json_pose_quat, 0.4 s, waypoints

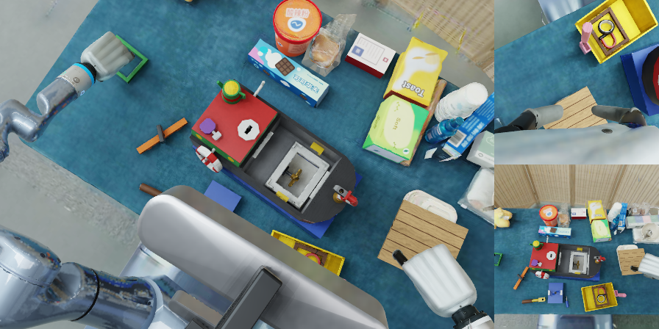R 341 -277 239, -16 6 -99, 35 94 0, 35, tips -15 100 119, -28 131 136, -31 81 85, -49 78 81, -63 79 64. L 364 527 57, -10 6 -99, 98 -19 -11, 37, tips 18 96 122, 36 128 136, 29 80 71, 47 78 67, 63 84 55. Camera 216 14 1083, 14 10 -99, 58 -82 0
{"right": {"position": [0.341, -0.277, 0.239], "rotation": [0.083, -0.178, -0.980, -0.014], "gripper": 0.035, "thumb": [-0.015, 0.100, 0.119], "index": [-0.028, 0.131, 0.136], "middle": [-0.031, 0.081, 0.085], "ring": [-0.049, 0.078, 0.081], "little": [-0.063, 0.079, 0.064]}, "left": {"position": [0.364, 0.527, 0.057], "rotation": [0.054, -0.772, -0.633, 0.021], "gripper": 0.037, "thumb": [0.018, 0.096, 0.122], "index": [0.036, 0.128, 0.136], "middle": [0.029, 0.080, 0.071], "ring": [0.047, 0.078, 0.067], "little": [0.063, 0.084, 0.055]}}

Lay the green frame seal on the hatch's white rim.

{"right": {"position": [0.343, -0.277, 0.240], "rotation": [0.083, -0.181, -0.980, -0.013], "gripper": 0.042, "thumb": [-0.015, 0.100, 0.118]}, "left": {"position": [0.373, 0.553, 0.028], "rotation": [0.064, -0.728, -0.682, 0.010], "gripper": 0.036}}
